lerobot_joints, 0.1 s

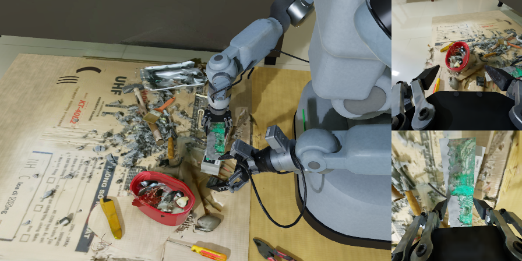R joints -47 67 -26 90 124 46 75, 310 -83 62, 2 -1 -100, -100 -6 -2, 62. L joints 114 -73 -29 -123 -10 15 -3, 300 211 226, 80 -11 -59, -15 -99 -1, 101. Camera 280 860 1091, 7 -68 -73, -99 -11 0
{"right_j1.pos": -47.2, "right_j2.pos": 66.5, "right_j3.pos": -26.3, "right_j4.pos": 89.9, "right_j5.pos": 124.2, "right_j6.pos": 46.3, "right_j7.pos": 74.9, "right_grip.pos": 61, "left_j1.pos": 114.2, "left_j2.pos": -73.4, "left_j3.pos": -28.5, "left_j4.pos": -122.5, "left_j5.pos": -10.1, "left_j6.pos": 15.2, "left_j7.pos": -3.1, "left_grip.pos": 100}

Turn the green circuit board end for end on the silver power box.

{"right_j1.pos": -56.3, "right_j2.pos": 73.1, "right_j3.pos": -12.9, "right_j4.pos": 89.2, "right_j5.pos": 113.6, "right_j6.pos": 46.5, "right_j7.pos": 78.2, "right_grip.pos": 21, "left_j1.pos": 114.2, "left_j2.pos": -73.4, "left_j3.pos": -28.5, "left_j4.pos": -122.5, "left_j5.pos": -10.1, "left_j6.pos": 15.2, "left_j7.pos": -3.1, "left_grip.pos": 100}
